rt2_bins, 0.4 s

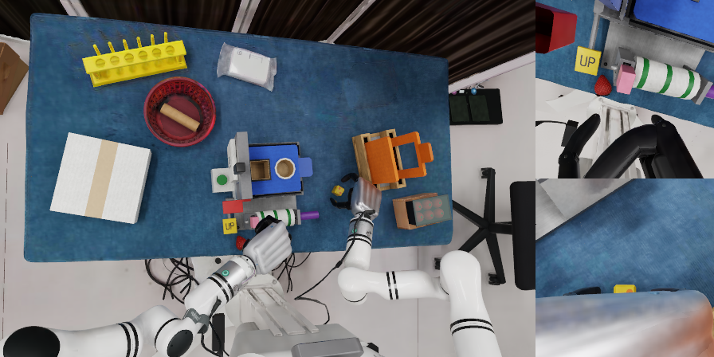R 380 -193 18, 26 43 -86, 85 -52 0, 56, tips -14 89 128, -29 135 148, -26 72 85, -38 80 64, -56 81 57. L 265 59 137, -14 -12 -98, 36 -93 7, 56, tips 27 89 121, 48 139 139, 41 79 83, 54 82 67, 68 86 54. Camera 348 258 949, 6 -25 -97, 0 -97 25

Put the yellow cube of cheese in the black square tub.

0 128 128 128 128 128 128 118 128 128 128 128 128 128 128 128 128 128 128 128 128 128 128 117 137 100 140 114 136 117 128 128 128 128 128 128 128 128 128 128 128 128 128 128 128
